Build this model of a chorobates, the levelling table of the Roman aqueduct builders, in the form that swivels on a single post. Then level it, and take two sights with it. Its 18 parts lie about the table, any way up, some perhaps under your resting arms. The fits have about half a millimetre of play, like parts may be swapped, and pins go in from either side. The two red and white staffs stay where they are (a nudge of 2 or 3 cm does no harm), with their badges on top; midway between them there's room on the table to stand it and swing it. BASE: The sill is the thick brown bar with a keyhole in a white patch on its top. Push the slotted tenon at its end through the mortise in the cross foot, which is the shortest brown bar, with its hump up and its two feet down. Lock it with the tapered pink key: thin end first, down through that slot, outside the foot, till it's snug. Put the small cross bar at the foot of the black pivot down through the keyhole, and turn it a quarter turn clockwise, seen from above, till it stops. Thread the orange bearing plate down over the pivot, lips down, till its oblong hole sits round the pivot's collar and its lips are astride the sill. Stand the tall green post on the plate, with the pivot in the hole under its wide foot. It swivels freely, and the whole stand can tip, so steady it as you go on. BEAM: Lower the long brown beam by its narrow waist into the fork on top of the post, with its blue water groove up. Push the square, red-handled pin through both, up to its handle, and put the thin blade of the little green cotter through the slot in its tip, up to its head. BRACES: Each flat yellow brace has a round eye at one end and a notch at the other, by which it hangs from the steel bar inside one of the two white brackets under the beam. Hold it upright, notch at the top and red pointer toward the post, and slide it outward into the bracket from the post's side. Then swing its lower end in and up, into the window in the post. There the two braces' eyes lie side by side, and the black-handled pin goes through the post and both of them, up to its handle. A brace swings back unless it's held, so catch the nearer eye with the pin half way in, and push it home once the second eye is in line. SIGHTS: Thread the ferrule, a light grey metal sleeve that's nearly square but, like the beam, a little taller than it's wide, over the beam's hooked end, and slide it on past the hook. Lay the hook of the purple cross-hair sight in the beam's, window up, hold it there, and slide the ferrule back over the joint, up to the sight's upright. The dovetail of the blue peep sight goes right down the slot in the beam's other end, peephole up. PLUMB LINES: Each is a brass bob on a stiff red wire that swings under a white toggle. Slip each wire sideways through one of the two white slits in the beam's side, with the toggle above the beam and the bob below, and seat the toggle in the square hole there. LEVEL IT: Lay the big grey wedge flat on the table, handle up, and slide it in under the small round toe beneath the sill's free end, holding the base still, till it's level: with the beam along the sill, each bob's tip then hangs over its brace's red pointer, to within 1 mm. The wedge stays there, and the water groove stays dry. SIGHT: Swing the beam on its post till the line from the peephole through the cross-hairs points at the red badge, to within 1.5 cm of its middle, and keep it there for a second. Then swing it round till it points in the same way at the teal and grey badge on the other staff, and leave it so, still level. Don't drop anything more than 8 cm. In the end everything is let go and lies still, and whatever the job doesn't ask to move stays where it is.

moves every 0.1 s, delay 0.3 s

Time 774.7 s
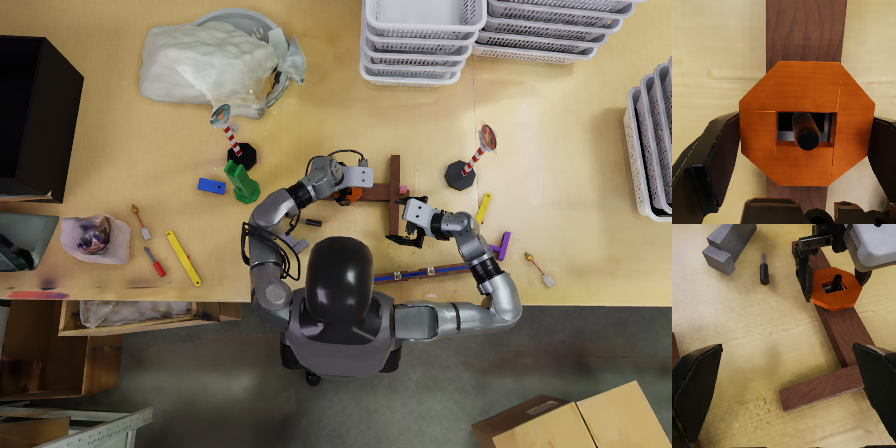C578 R535802326421557521528504596081e588769272 L512828350534594498497499400070e468773318

L501497503
L501497503
L501497503
L501497502
L501498502
L501498501
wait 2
L501500500
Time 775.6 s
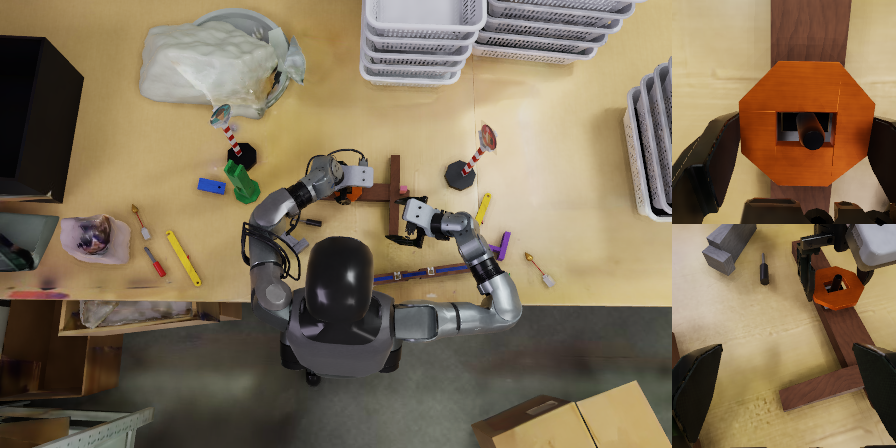C578 R535802326421557521528504596081e588769272 L513828350534594499497500400070e469773318

L501502499
L501502498
L501502498
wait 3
L500501498499501499490
L500501498498501498490
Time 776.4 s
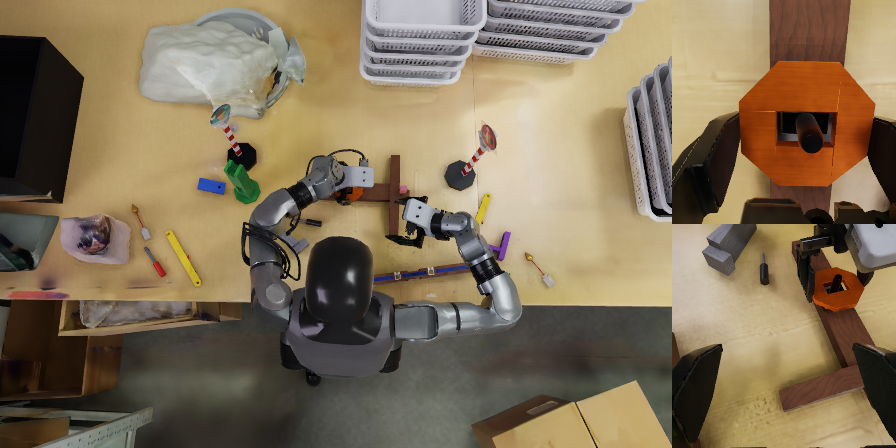C578 R535802326421557520528504596081e588769272 L513828350534594500496501400070e469773318

hold
hold
hold
hold
hold
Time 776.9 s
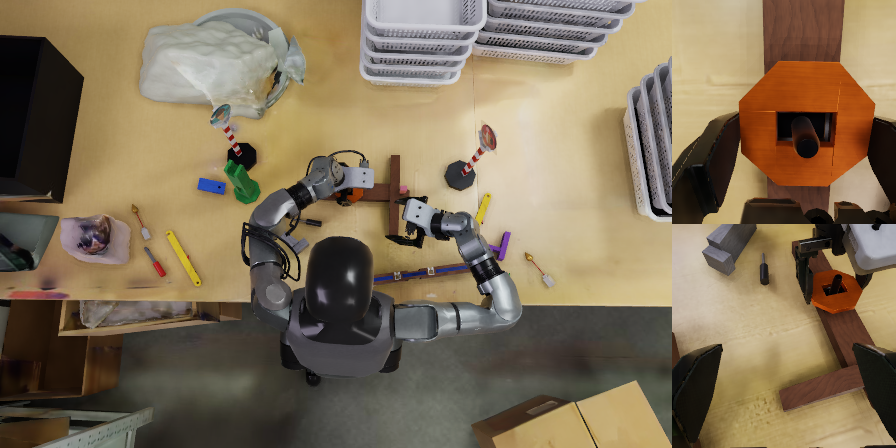C578 R535802326421557520528504596081e588769272 L513828350535594498495500400070e469774317

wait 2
L500501500
L500503500
L500505500
L501505500
L502505499
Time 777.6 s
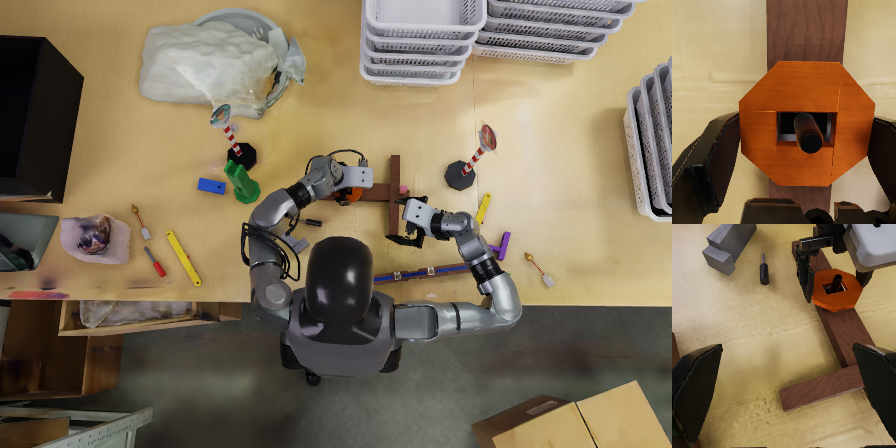C578 R535802326421557520528504596081e588769272 L513828350536593498496500400070e468774317

L502505499
L502504500
L501503499
L500502500
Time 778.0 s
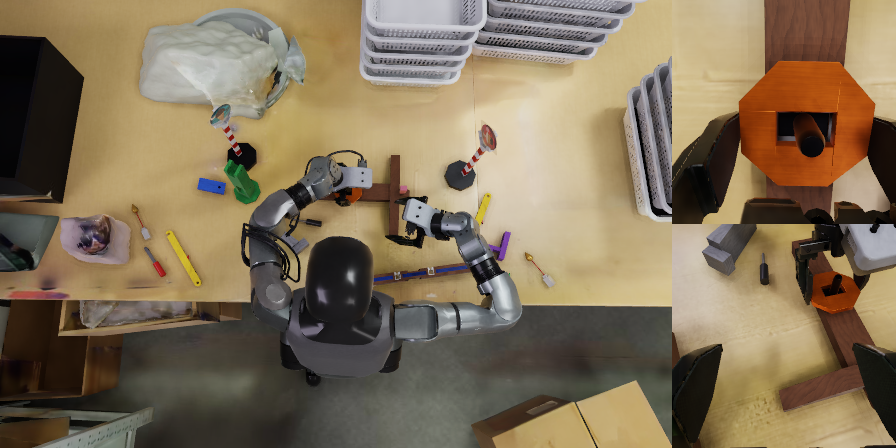C578 R535802326421557520528504596081e588769272 L513830350536593498496499400070e468775317

hold
hold
L500503500
L500504499
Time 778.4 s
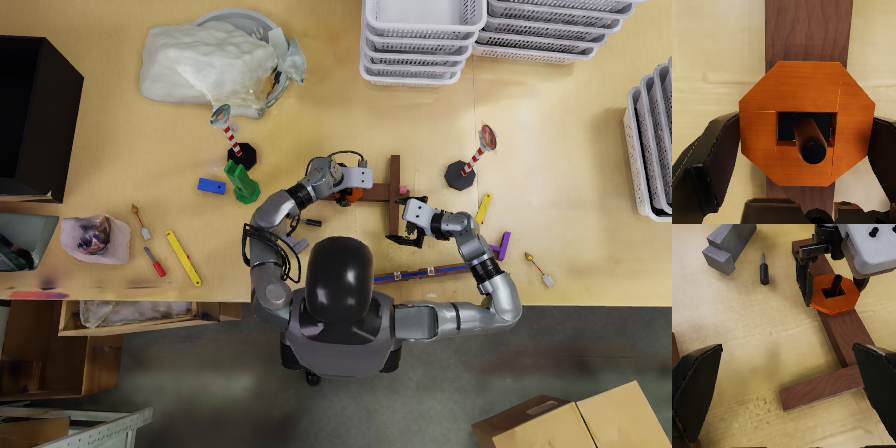C578 R535802326421557520528504596081e588769272 L513830350537593498496499400070e469775317

L501503499
L500502499
L500502499
L500502499
L500502499
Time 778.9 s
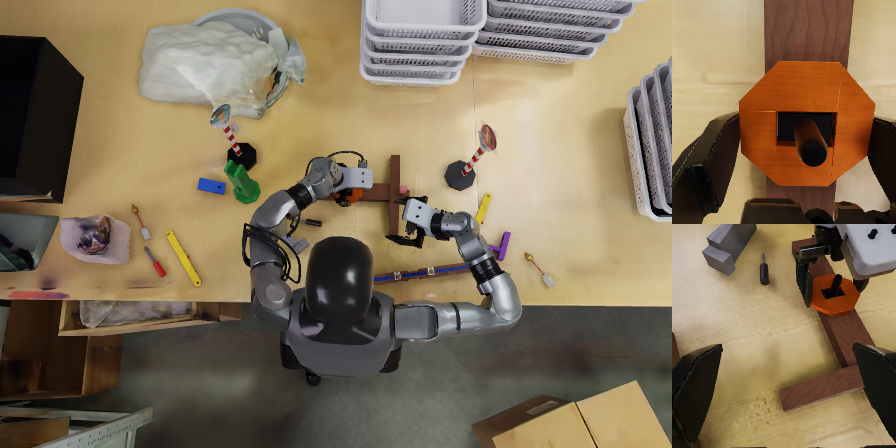C578 R535802326421557521528504596081e588769272 L513831350537593498496499400070e469775317

L500502499
L500502499
L500502499
L500502499
L500502499
L500502499
L500502499
L500502499
L500501500500500501514
L500500500500500500513
L500500500500500500510
hold
L500498501
L500498501
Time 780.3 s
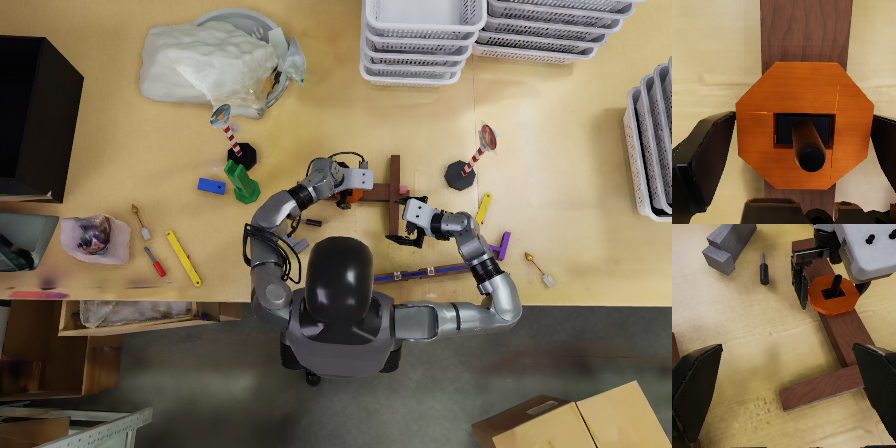C578 R535802326421557520528504596081e588769272 L513831350536593498495499400080e469775317

L500498501
L500497501
L500497501
L500498501
L499498501
L499498501
L500498501
L500497501
L500497501
L498490501
L495483502
L490472501500498499500
L489465497500498498500
L490466488501494495500
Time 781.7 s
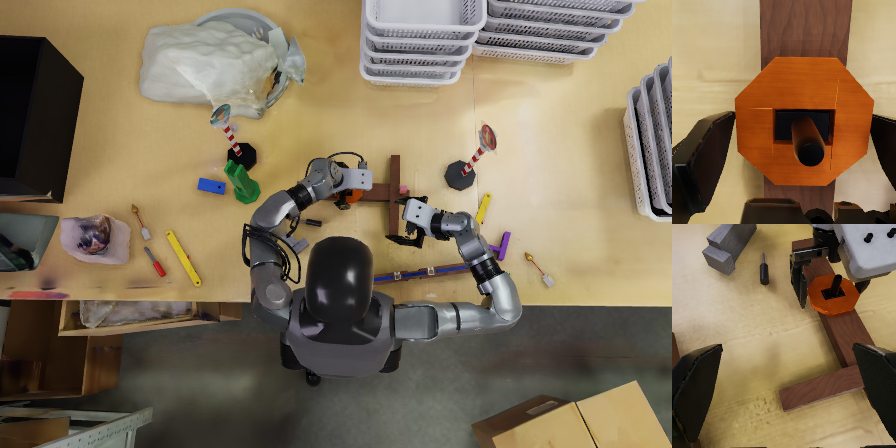C578 R535802326421557520528504596081e588769272 L512831350535594498496500400081e468775317

L493471480502491492500
L499482483502493493500
L504488490501497495500
L505493498
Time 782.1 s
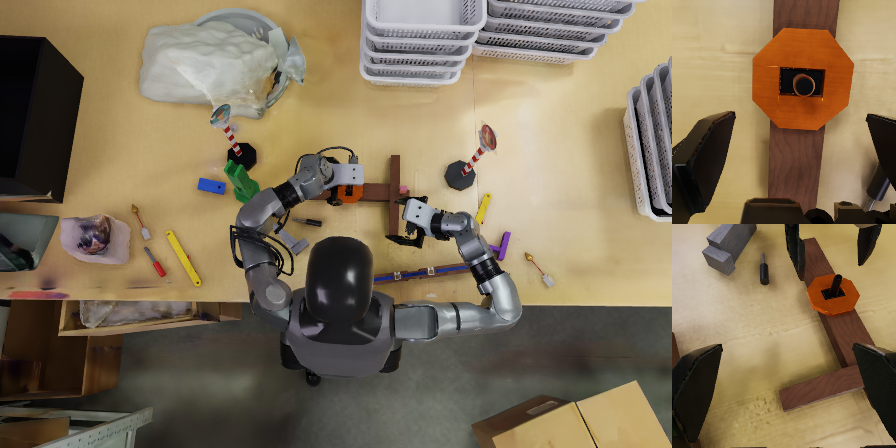C578 R535802326421557520528504596081e588769272 L506821349536593503501502400081e461770317

L501496500
L500497500
L500497500
L501496500
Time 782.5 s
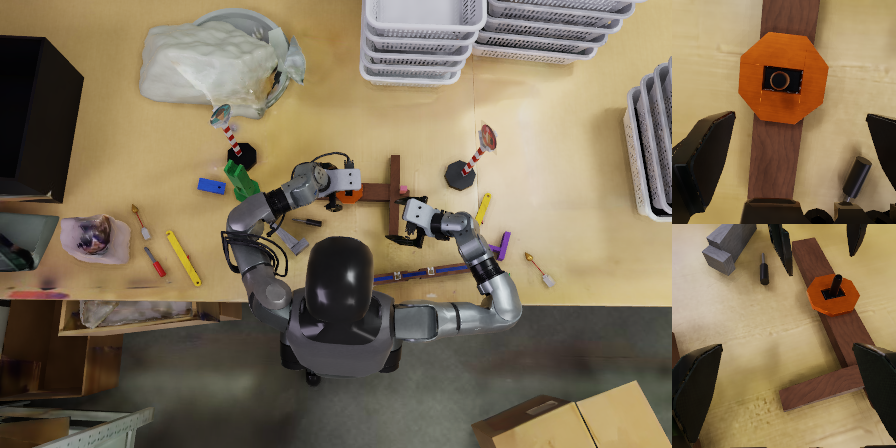C578 R535802326421557520528504596081e588769272 L506818346540591506506504400081e456771315

L501496500
L501496500
L501497500
L501497501
L500497501
L500498500
L500498500
L494492494501495497479
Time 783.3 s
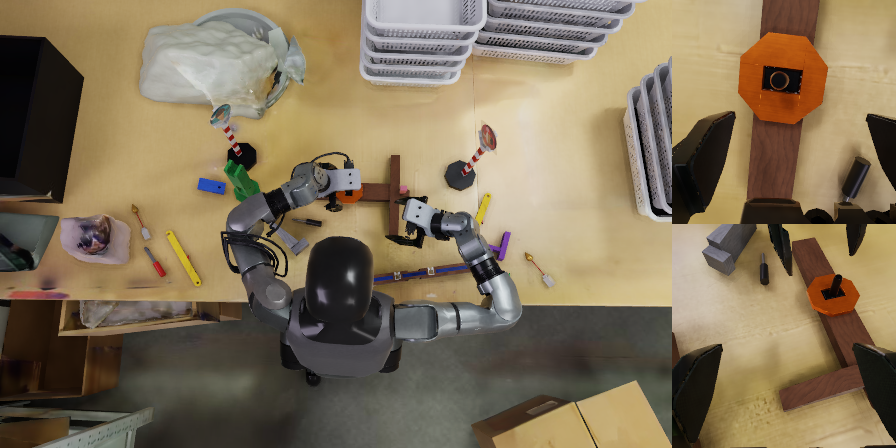C578 R535802326421557521528504596081e588769272 L506818346540591506506503400081e456771315

L488487487503490494479
L480483479505486491489
L477480477506484489500
L471480479507482488500
L469481481508482488500
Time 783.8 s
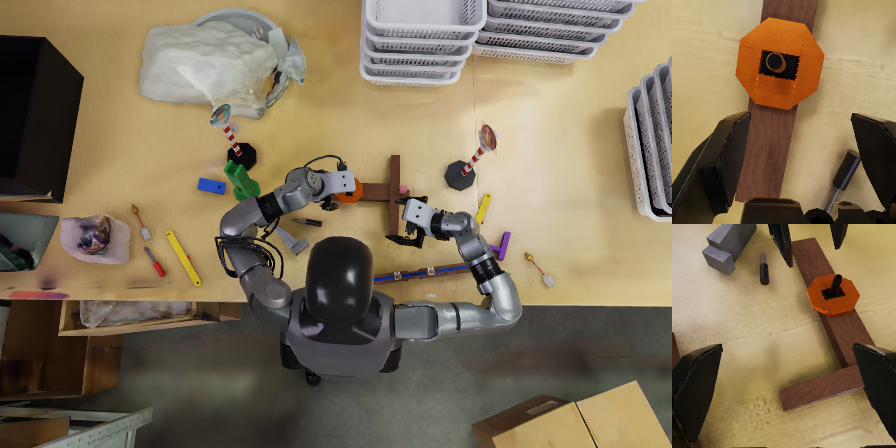C578 R535802326421557520528504596081e588769272 L503817343543590511515505401061e451773312

L471483486508484489500
L474483492509486490500
L477485496509488490500e475490458
L476488496508488491500e478487455
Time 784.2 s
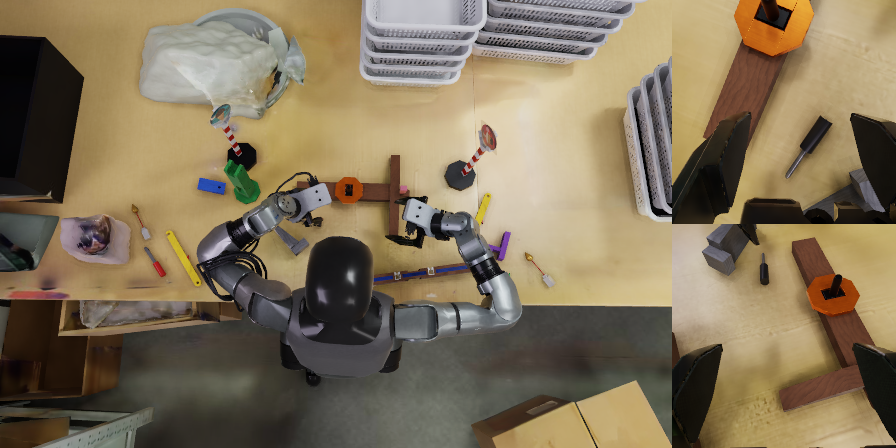C578 R535802326421557520528504596081e588769272 L491814334549583526538506408061e438778298

L477488499508489491500
L480488501508490490500
L478487505509490492500
L476489505509490494500
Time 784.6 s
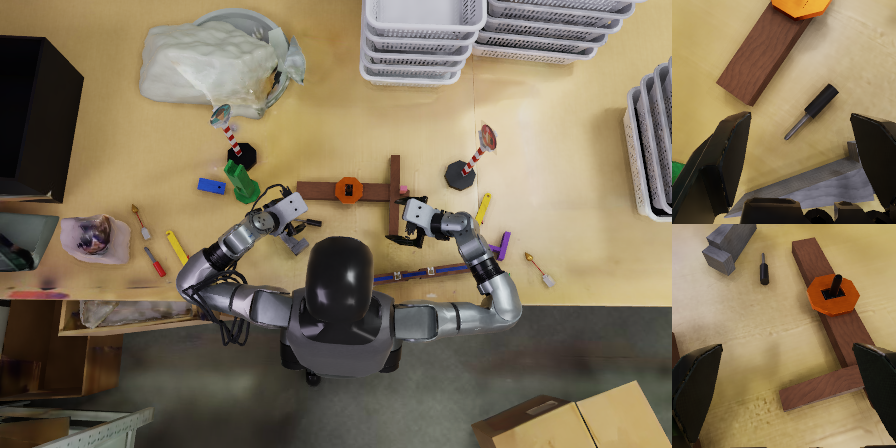C578 R535802326421557520528504596081e588769272 L481813331550577539554507416061e430777282

L469492505509487493500
L462493505509484491500
L452492511510479489500
L447493514510476488500
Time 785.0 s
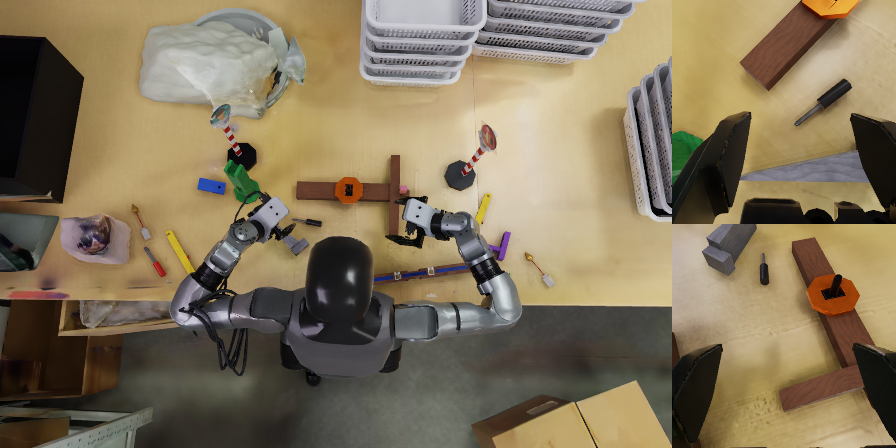C578 R535802326421557520528504596081e588769272 L473811330552569551566505425061e428778269

L450492518508480491500
L455492520506485493500
L465491523502492496500
L473490524501495498500
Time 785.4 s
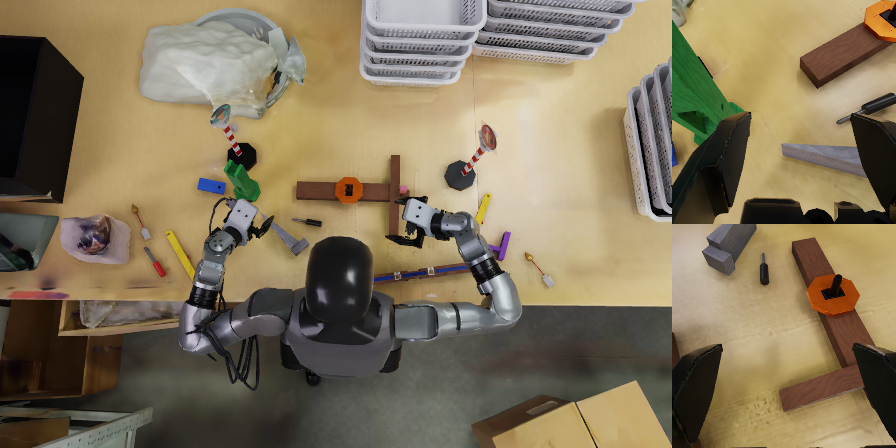C578 R535802326421557521528504596081e588769272 L457809333545555570584501445061e432782258

L481492520
L488497515497499499500
L492498510497500499500
L494499508
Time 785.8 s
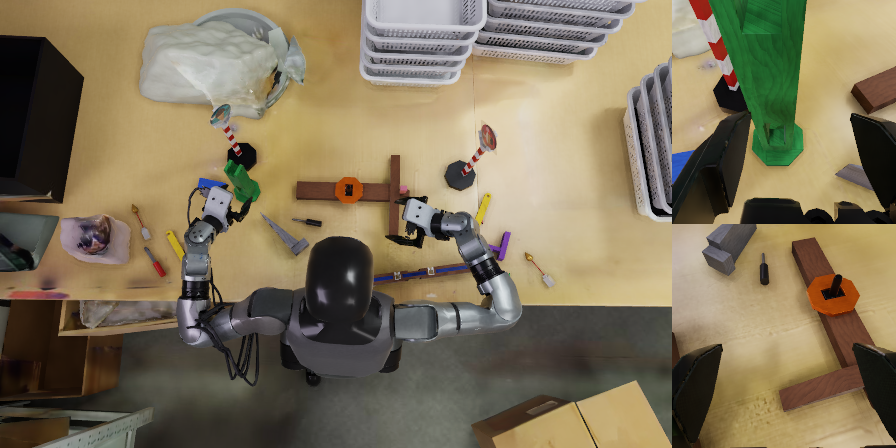C578 R535802326421557520528504596081e588769272 L445804343539548578589501455061e431783262

L496500505
L497500504
L498501500
hold
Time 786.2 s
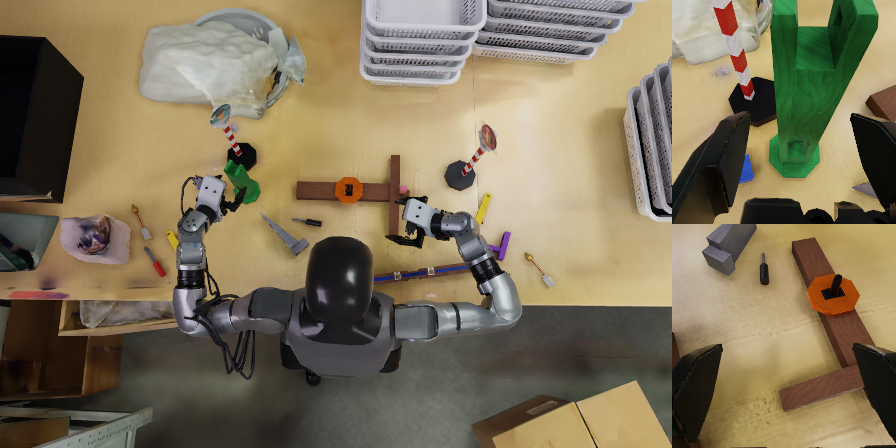C578 R535802326421557520528504596081e588769272 L442802348539549578590500456061e430782267

L500501498
hold
hold
hold
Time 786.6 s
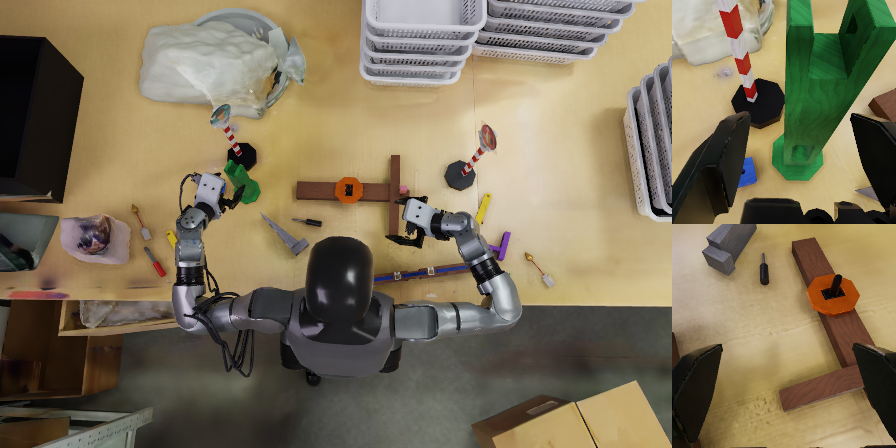C578 R535802326421557520528504596081e588769272 L442802349539549578590499456061e430781268

hold
hold
hold
hold
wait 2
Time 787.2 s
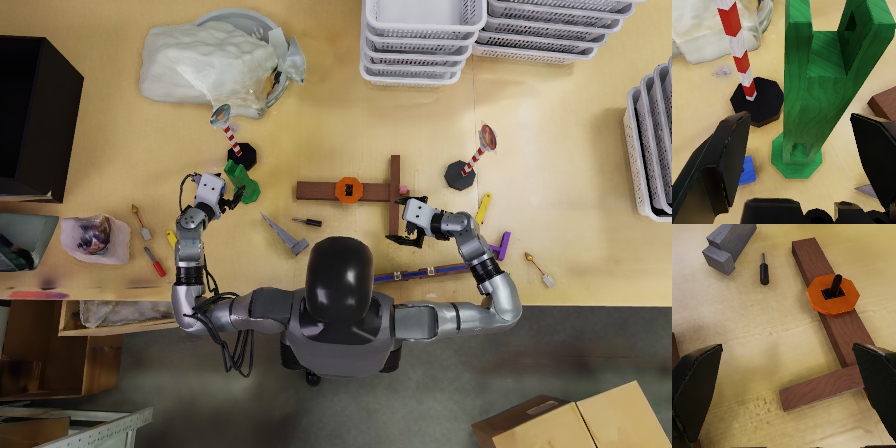C578 R535802326421557520528504596081e588769272 L442802348539550577589499455061e429781268

L503506502
L506513504
L508517506501499501500
L507519506
L505516506
L503514506
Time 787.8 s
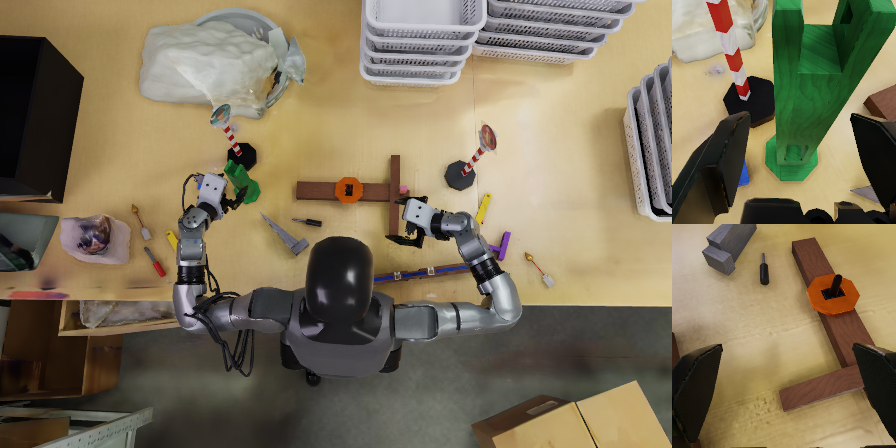C578 R535802326421557520528504596081e588769272 L444805349541550577589497455061e430782269

L502510504
L501508503
L501505502
L501502502
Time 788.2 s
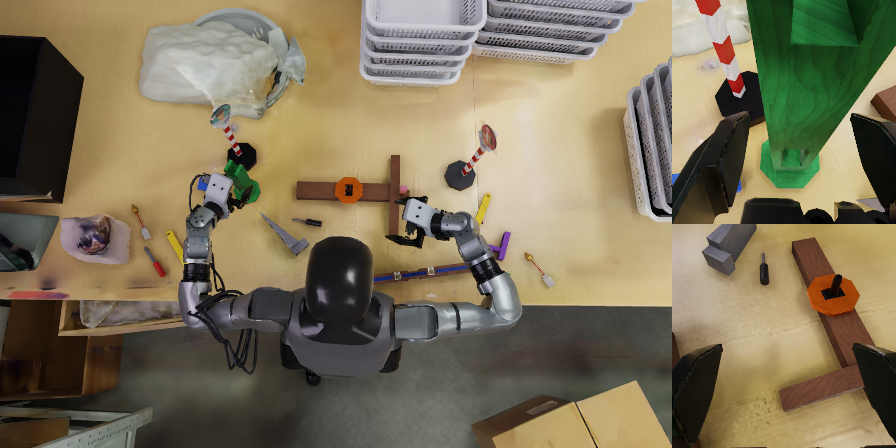C578 R535802326421557520528504596081e588769272 L445810351540550577589498455061e431785270

hold
hold
hold
L501500501500500501460
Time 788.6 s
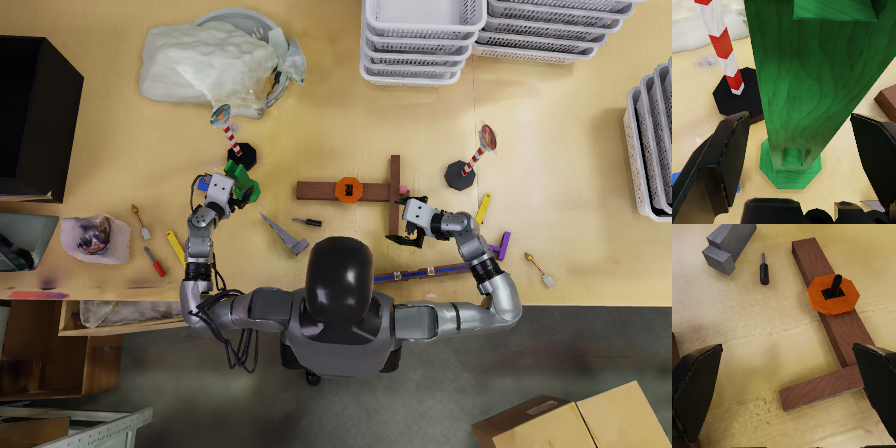C578 R535802326421557520528504596081e588769272 L445811351540550577589498455061e432785270

L501500501500500501460
L501500500500500500460
L501500500500501500465
L501500500500501500465
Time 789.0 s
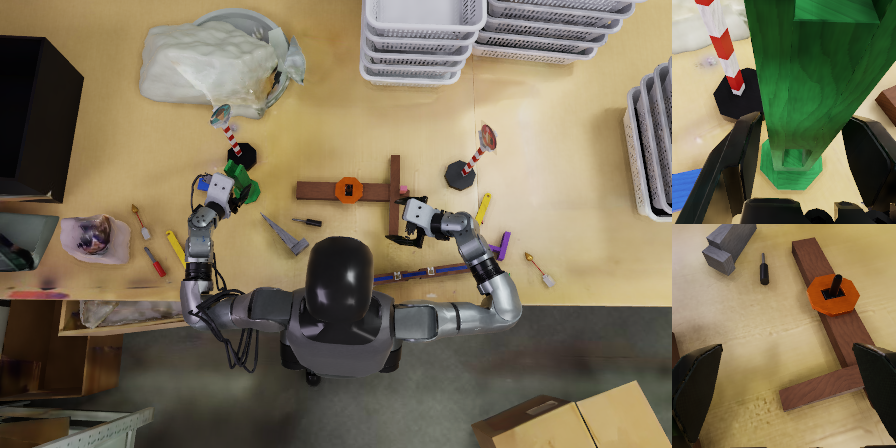C578 R535802326421557521528504596081e588769272 L445811351539550578590499456041e432785270

L501500499500500500465
hold
hold
hold
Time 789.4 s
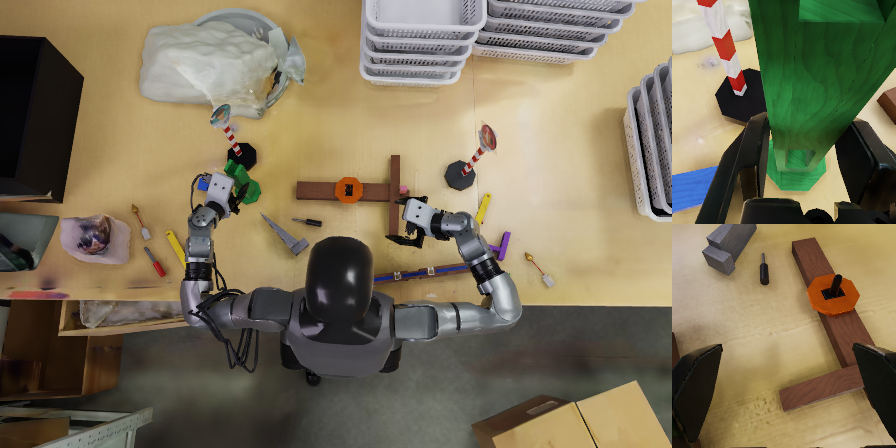C578 R535802326421557521528504596081e588769272 L445811352539550578590499456036e432786271

hold
R499504506501499501500 L501493500
R498507513502497502500 L501485500
R497513523503495504500 L504477501500502500490
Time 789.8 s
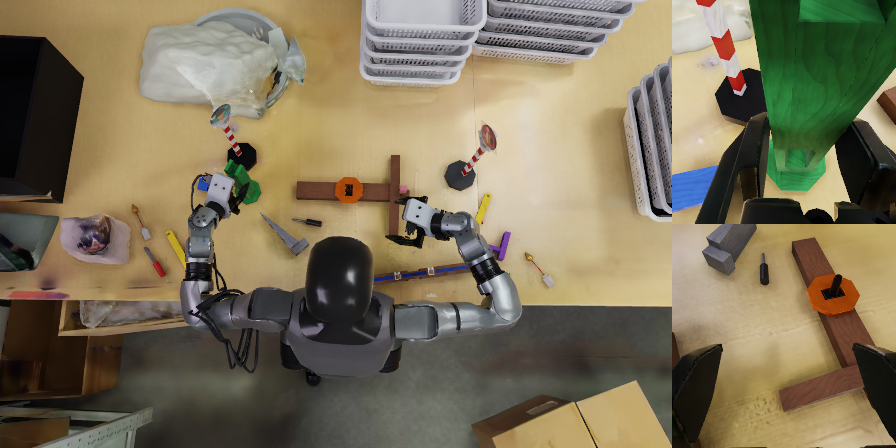C578 R535802326421557521528504596081e588770273 L445811351539550578590499456036e432785270

R498518529503494505500 L508471502501504500490
R499519527503495504500 L518474503502508499490
R502519523502496502500 L526478503502511498490
R502514516502497501500 L538478503502517498490
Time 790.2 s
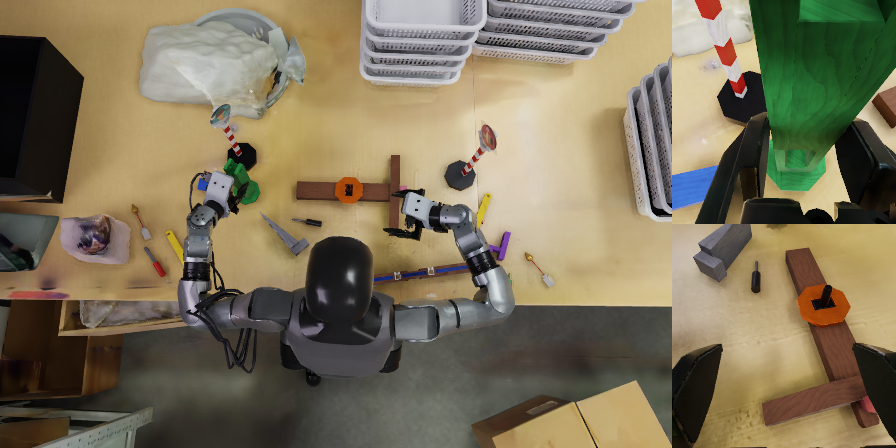C578 R533804332417552519524502597081e585774277 L446807351539552576589499455036e431784271

R501510513502497502500 L546478501500521499490
R501507509 L556477499500527499490
R500505508501498501500 L563478496500531498490
R499503504 L565482495500534498490
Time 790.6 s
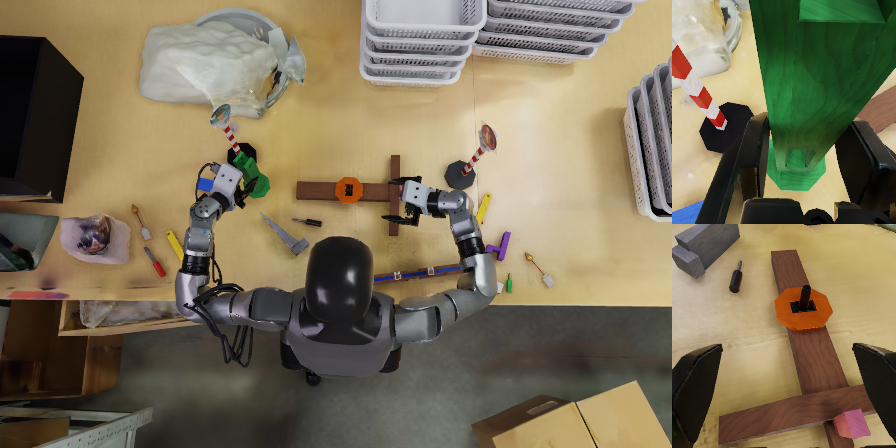C578 R533809340414549517519499598081e579780285 L455799353550549571582500443036e430780276

R499501502 L563489493498534498490
L559494494499533499490
R498499500 L558499494498533500490
R498499499 L553501496499530501490
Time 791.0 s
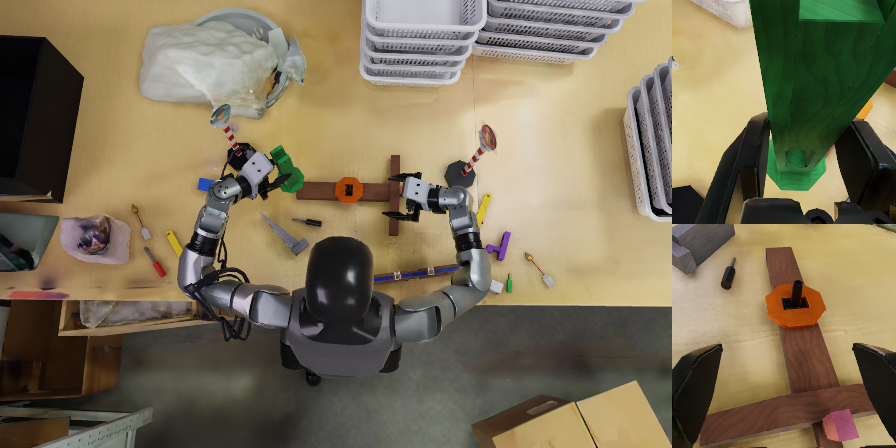C578 R533811343414548517518499598081e577782288 L478789352575546548554500416036e432776288

R498498499 L547503498500527501490
R497498499 L536505499500521501490
R498498499 L530503500501517501490
R498499500 L519505501501511501490
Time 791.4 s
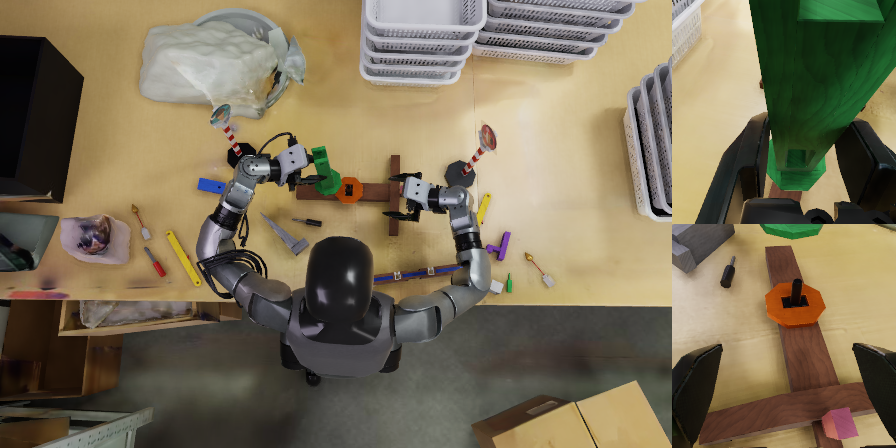C578 R534812343414548517518499598081e577782288 L499786350589544514517498401036e441776302

L512507502501507501490
L505508502501503500490
R498499499 L504506502502502500490
R498499499 L503504502503501499490
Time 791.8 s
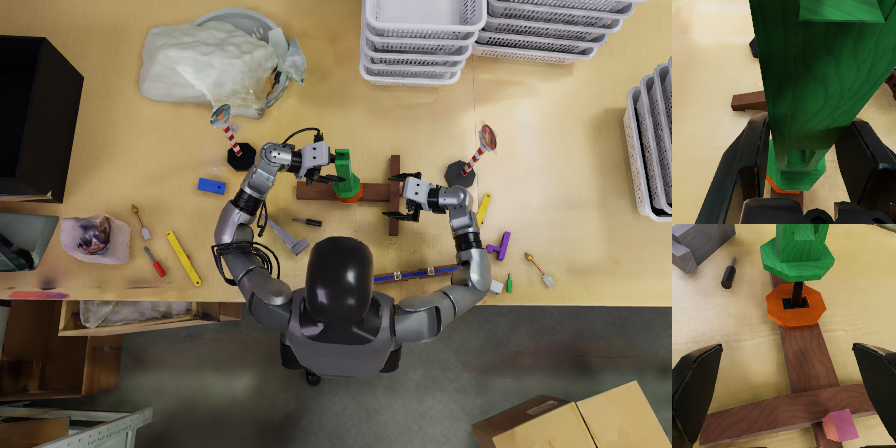C578 R533811343414548516518499598081e577782288 L509789350590544497498497400036e449776310

R498499499 L503503502
R498499500 L502500502
R498499500 L502497502
R498499500 L502496501
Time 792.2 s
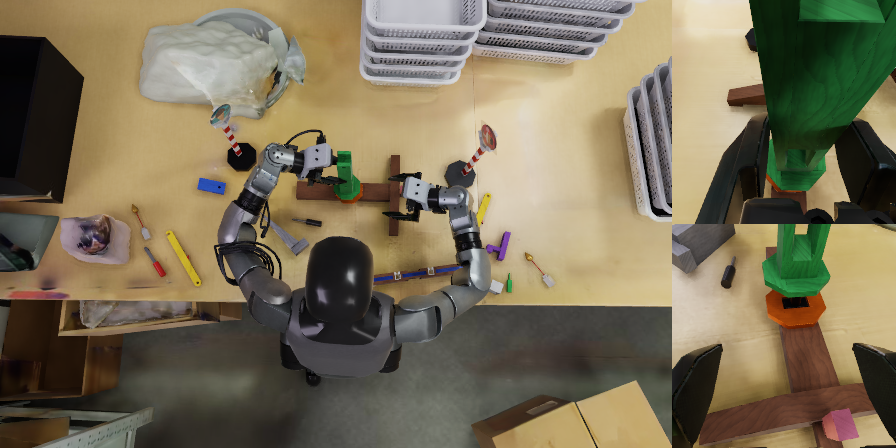C578 R533812343414548516518499598081e577782288 L510793350589545495496497400036e450778310

R499499499 L502496501
R499499499 L502495501
R499499500 L502495501
L502495501
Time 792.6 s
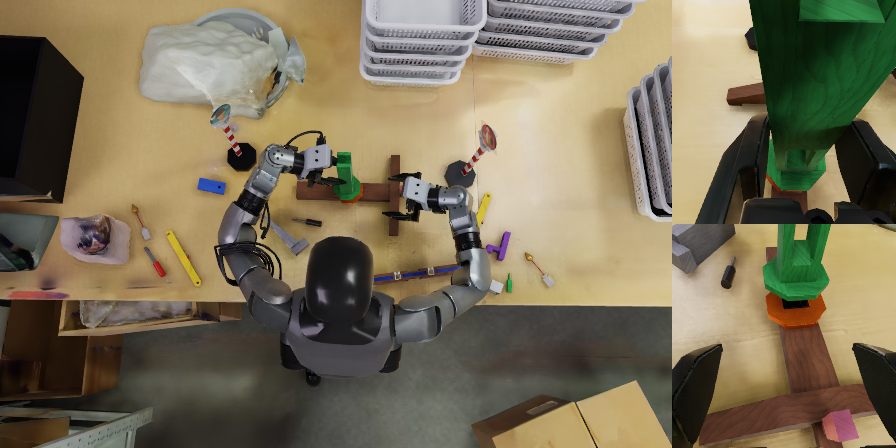C578 R533812343414548516518499598081e577782288 L510794350589545496496498400036e450778309

L502495501
L502495501
L502495501
L502495501
L502495501
L502495501
L502496501
L501498500
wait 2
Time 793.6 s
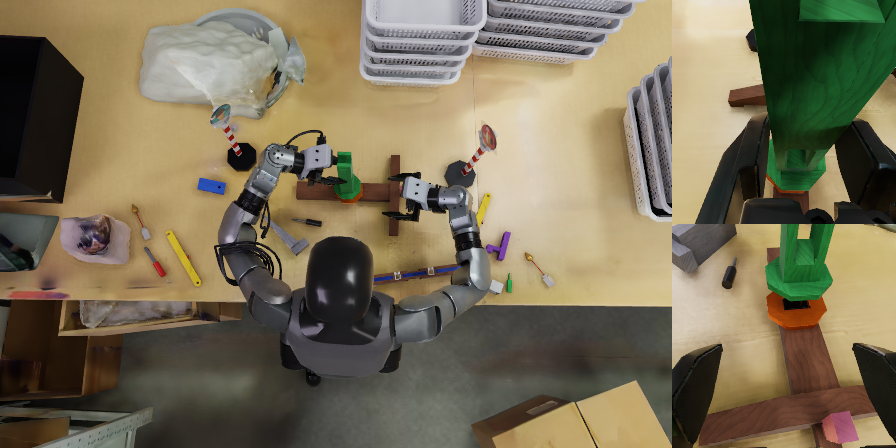C578 R533811343414548516517498598081e577782288 L510793350589545496496499400036e450778310

hold
L501502500
L501504501
L501504501
L500504501
L499503500
L499502500
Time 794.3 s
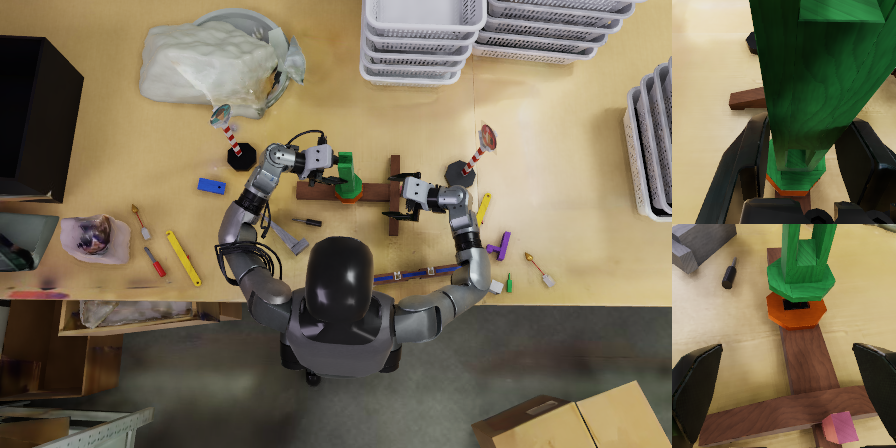C578 R533811343414548516517498598081e577782288 L511793350590544496495500400036e450778310

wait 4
L499502501500499500490
L499502500
hold
hold
